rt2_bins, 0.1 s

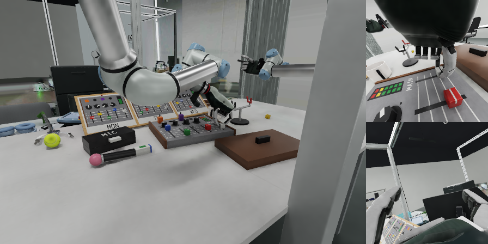R 771 -800 395, 59 71 37, 80 -53 -27, 94, tips 37 78 213, 34 190 206, 11 102 144, -14 105 142, -31 108 141. L 346 -181 59, 0 0 -100, -20 -98 0, 28, tips -29 98 211, -31 140 212, -14 98 148, 10 103 143, 26 109 141. Camera -361 557 398, 78 -54 -31, -57 -82 0

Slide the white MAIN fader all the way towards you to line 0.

0 128 128 128 128 128 128 0 128 128 128 128 128 128 128 128 128 128 128 128 128 128 128 126 129 128 128 128 128 208 128 128 128 128 128 128 128 128 128 128 128 128 128 128 128
